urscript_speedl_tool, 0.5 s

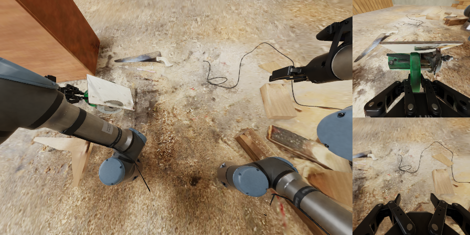R 392 349 283, 3 89 46, 100 0 -7, 87. L -598 604 381, 66 71 25, 34 0 -94, 30. Camera 765, -2 93 35, 100 2 0

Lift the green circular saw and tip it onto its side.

speedl(in_tool([0.000, 0.000, 0.000, 0.00, 0.00, 0.00]), a=5) # right
rq_move(0) # right
speedl(in_tool([-0.027, 0.000, 0.006, 0.00, 0.00, 0.00]), a=5) # left
rq_move(255) # left
